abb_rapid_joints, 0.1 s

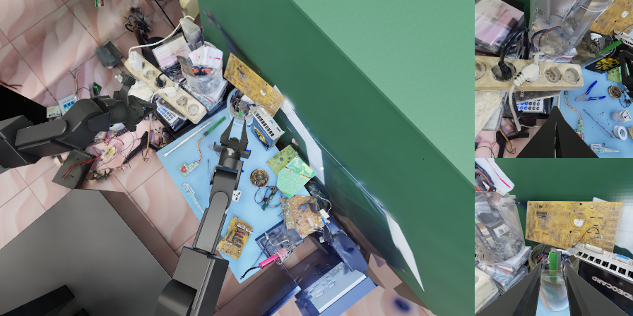R joints -43 0 43 -46 -31 6 -6, 658 59 177, 82 57 -4, 57 -82 -6, 29. L joints 25 -36 -30 106 55 40 -52, 507 246 197, 72 -18 -67, 5 -95 31, 0. Camera 505 -105 933, 11 12 -99, 74 -67 0
T_ROB_R: MoveAbsJ [-43.4,0.0,42.8,-46.0,-31.1,5.5,-5.7], vmax, fine, tool0;
T_ROB_R: g_MoveTo 29.1;
T_ROB_L: MoveAbsJ [25.4,-36.3,-30.1,105.5,54.5,40.5,-52.0], vmax, fine, tool0;
T_ROB_L: g_MoveTo 0.0;

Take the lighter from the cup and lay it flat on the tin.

T_ROB_R: MoveAbsJ [-44.8,-1.2,42.9,-43.3,-31.0,5.9,-6.3], vmax, fine, tool0;
T_ROB_R: g_MoveTo 29.8;
